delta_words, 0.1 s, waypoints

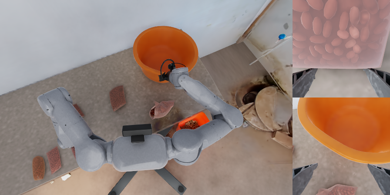R 124 912 491, -13 85 51, 97 2 22, 82. L -429 1192 123, 10 99 5, -49 0 87, 79. Camera 1209, -1 94 35, 100 1 0

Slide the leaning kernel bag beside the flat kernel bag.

L left 48 down 1 near 26 ccw 3 tipleft 1 open 1
